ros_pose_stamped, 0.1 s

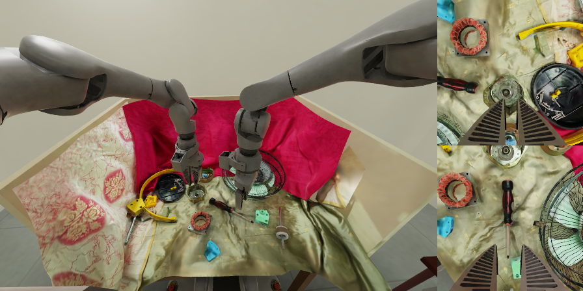R 285 -67 93, 0 0 -100, 86 -51 0, 44. L 392 137 86, 1 -1 -100, 30 95 -1, 20. Base. Camera -118 25 614, 84 0 -54, -1 -100 0
right_pose: {position: {x: 0.2852, y: -0.0665, z: 0.0934}, orientation: {x: -0.870, y: -0.494, z: 0.001, w: 0.000}}
right_gripper: {position: 0.0439}
left_pose: {position: {x: 0.3916, y: 0.1371, z: 0.0865}, orientation: {x: 0.153, y: 0.988, z: -0.003, w: 0.003}}
left_gripper: {position: 0.0199}
base: {forward: 0.0000, left: 0.0000, turn_left: 0.000}

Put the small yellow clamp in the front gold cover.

right_gripper: {position: 0.0448}
left_pose: {position: {x: 0.3977, y: 0.1489, z: 0.0873}, orientation: {x: 0.195, y: 0.981, z: 0.000, w: 0.006}}
left_gripper: {position: 0.0206}
base: {forward: -0.0003, left: 0.0002, turn_left: 0.000}
